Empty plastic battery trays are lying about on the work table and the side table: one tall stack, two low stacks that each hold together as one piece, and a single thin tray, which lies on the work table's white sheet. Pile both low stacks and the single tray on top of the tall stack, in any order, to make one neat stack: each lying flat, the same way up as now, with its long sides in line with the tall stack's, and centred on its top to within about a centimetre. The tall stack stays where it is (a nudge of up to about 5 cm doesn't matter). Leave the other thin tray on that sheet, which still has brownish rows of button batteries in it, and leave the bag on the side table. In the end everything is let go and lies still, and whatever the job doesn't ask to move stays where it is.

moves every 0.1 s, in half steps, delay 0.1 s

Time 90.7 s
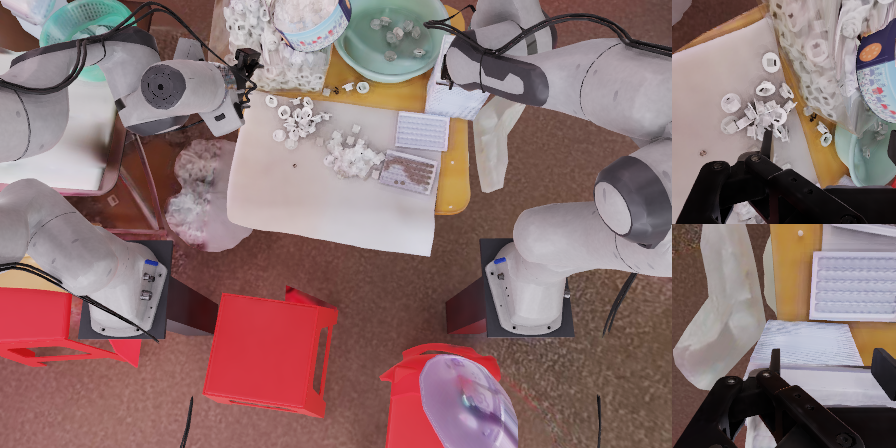C574 R577768402500600499400500509066e610646302 L460754399527582550539443573086e370647300

R461494418502454502481
R458500420504450503463
R458506422501448504473
R463514434501448504477
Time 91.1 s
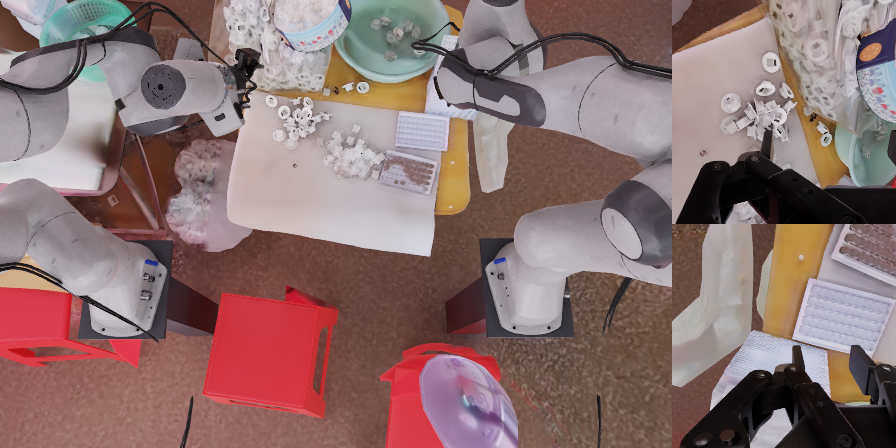C574 R572768394502600499401502485035e611647297 L460754399527582550539443573086e370647300

R467520447501448504487
R471526460503448506500
R474530472503446506500
R472534480503446506500
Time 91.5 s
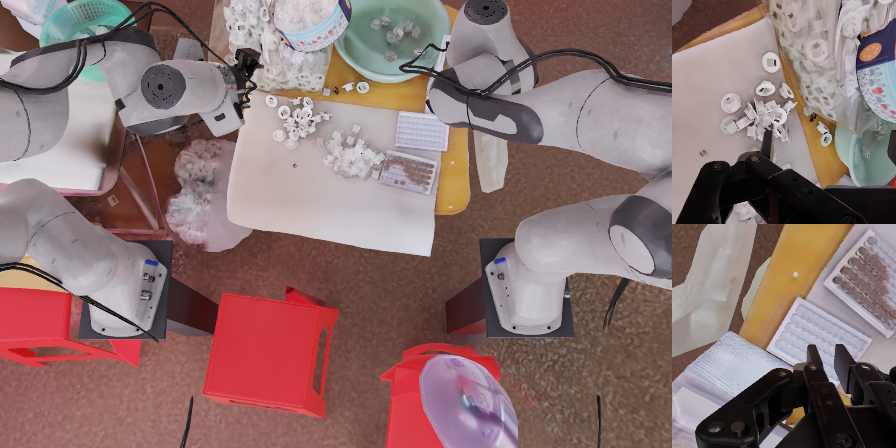C574 R567770387503600498409502458017e612647294 L460754399527582550539443573086e370647300

R474538484503446508500
R473544488503446506500
R475548493503446506500
R476550495503446506500
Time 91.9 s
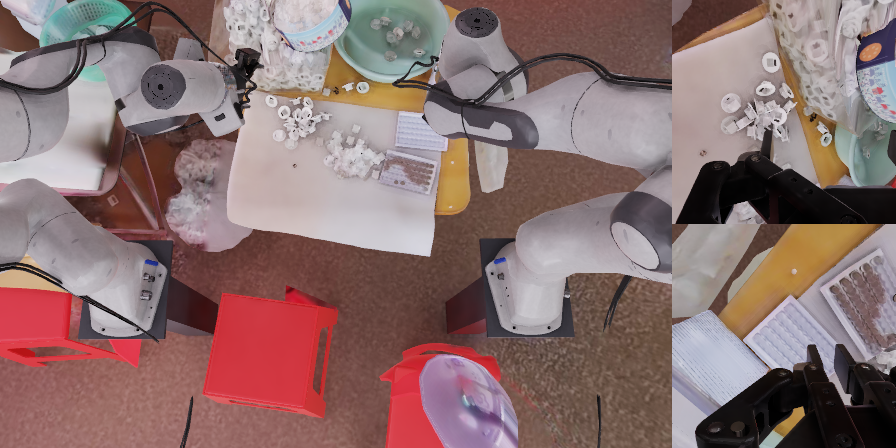C574 R564774385502600499425501434017e612647297 L460754399527582550539443573086e370647300

R478552495503446505500
R482552498503446505500
R482552498501446504500
R484558498501446504500
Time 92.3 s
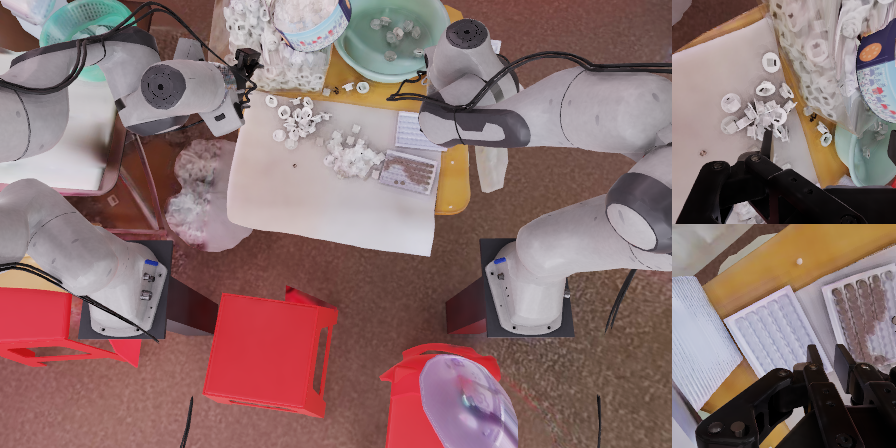C574 R560781384502600499446500416017e611646304 L460754399527582550539443573086e370647300

R484564500503448505500
R488574502503452505500
R490578503503458505500
R494562501503470505500
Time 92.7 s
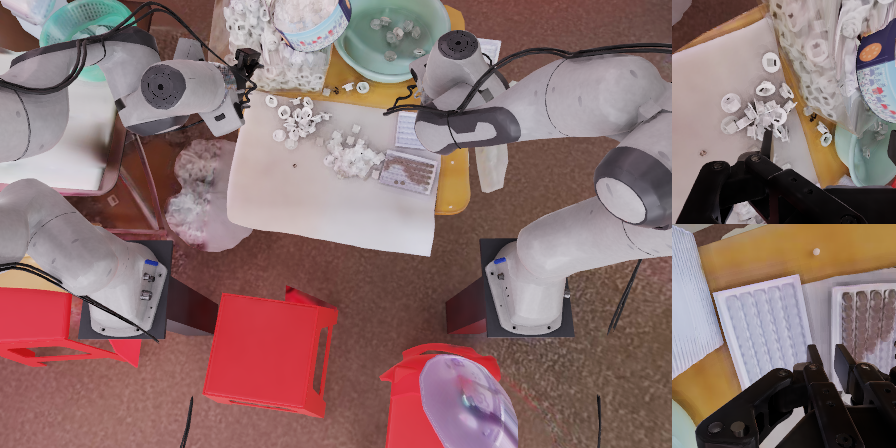C574 R558789384502600499469499405017e608646312 L460754399527582550539443573086e370647300

R496556501501476504500
R497548504503480505500
R497540506503482505500
R497534506504488503500
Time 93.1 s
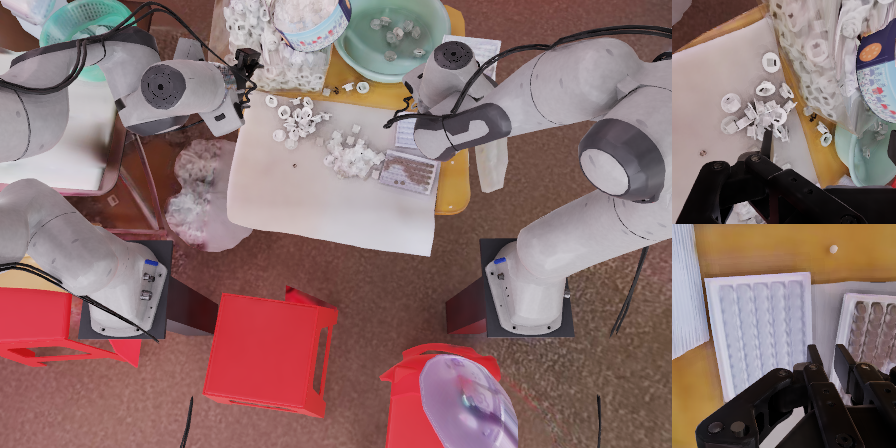C574 R558797384501600498482498402017e605648321 L460754399527582550539443573086e370647300

R499530504504492503500
R497526506506496503500
R497522506505498505500
R497522506505500505500
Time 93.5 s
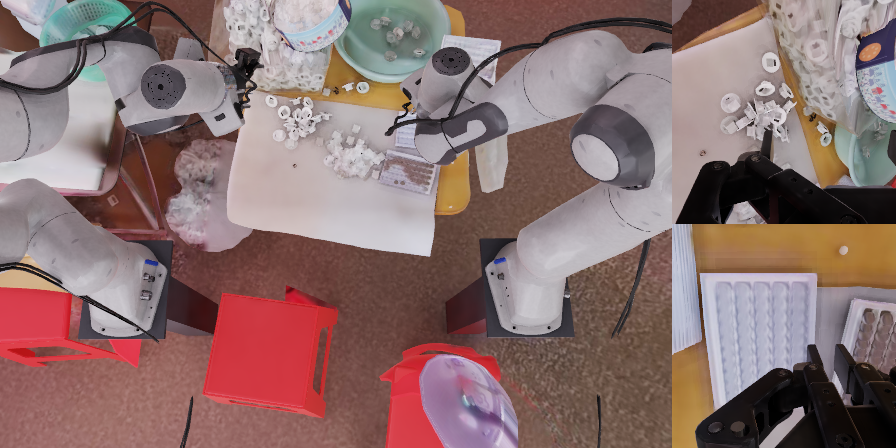C574 R558801384502600498488498401017e603649325 L460754399527582550539443573086e370647300

R497522506504502503500
R499518506
R497514506504504503500
R498512502503504505500
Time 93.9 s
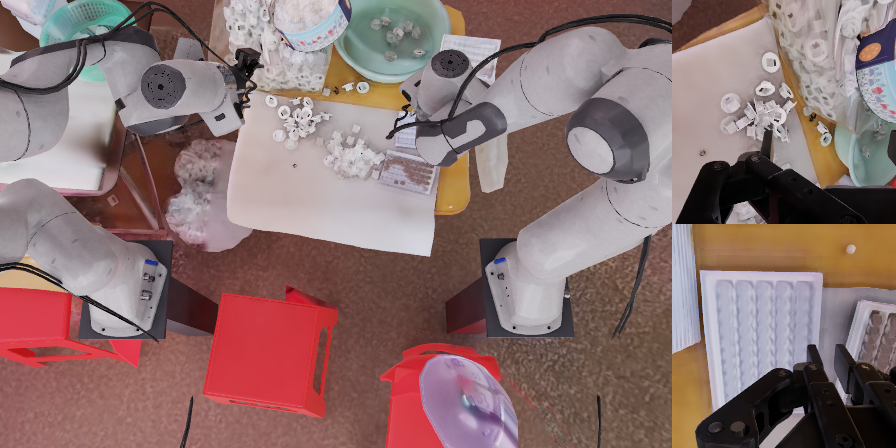C574 R558803384502600499489499401017e603649327 L460754399527582550539443573086e370647300

R498512502503504505500
R498512500504504503500
R500512500
R500512498
